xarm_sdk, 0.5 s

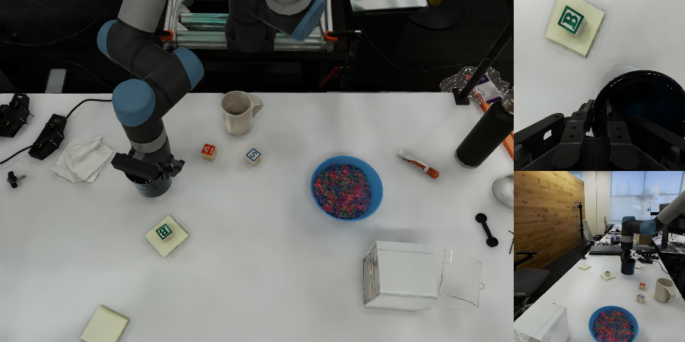R 484 -205 112, 1 0 -100, -34 -94 0, 13. Camera 964 19 1060, -45 0 -89, 0 100 0
arm.set_servo_cartesian([484.3, -204.6, 112.3, -179.9, -0.4, -20.2])
arm.set_gripper_position(131)

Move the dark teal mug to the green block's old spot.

arm.set_servo_cartesian([490.6, -254.5, 107.7, -180.1, 0.1, -14.8])
arm.set_gripper_position(1)
